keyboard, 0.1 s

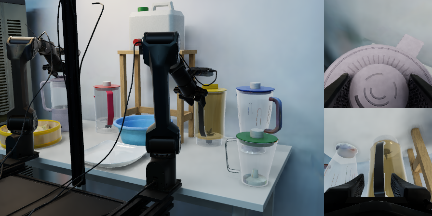R 135 218 1266, 46 72 52, -75 0 66, 48. L -502 139 1664, 3 60 80, 100 0 -4, 49. Camera 421, 0 18 98, 100 1 0

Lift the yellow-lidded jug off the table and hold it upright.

L> r2 w1 x42
